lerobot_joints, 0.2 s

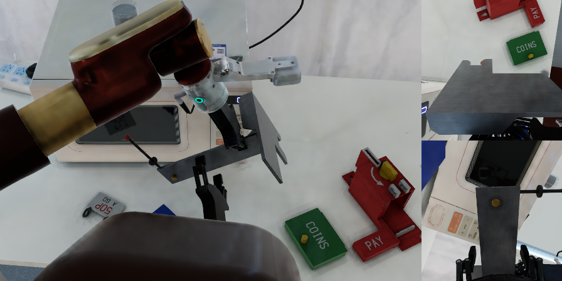R joints 16 15 -62 -97 -109 46 27, 501 23 172, 98 17 4, -11 42 90, 69. L joints -92 15 82 -67 -28 57 -63, 533 -35 220, 10 -38 -92, -98 -17 -4, 5. Camera -46 -22 939, 63 5 -78, 8 -100 0
{"right_j1.pos": 16.5, "right_j2.pos": 14.7, "right_j3.pos": -62.1, "right_j4.pos": -96.5, "right_j5.pos": -109.3, "right_j6.pos": 46.0, "right_j7.pos": 26.7, "right_grip.pos": 98, "left_j1.pos": -91.8, "left_j2.pos": 15.0, "left_j3.pos": 81.6, "left_j4.pos": -66.8, "left_j5.pos": -27.9, "left_j6.pos": 57.2, "left_j7.pos": -63.5, "left_grip.pos": 7}

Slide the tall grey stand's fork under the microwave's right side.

{"right_j1.pos": 17.4, "right_j2.pos": 14.1, "right_j3.pos": -61.7, "right_j4.pos": -95.3, "right_j5.pos": -108.4, "right_j6.pos": 45.5, "right_j7.pos": 26.1, "right_grip.pos": 98, "left_j1.pos": -91.8, "left_j2.pos": 15.0, "left_j3.pos": 81.6, "left_j4.pos": -66.8, "left_j5.pos": -27.9, "left_j6.pos": 57.2, "left_j7.pos": -63.5, "left_grip.pos": 0}
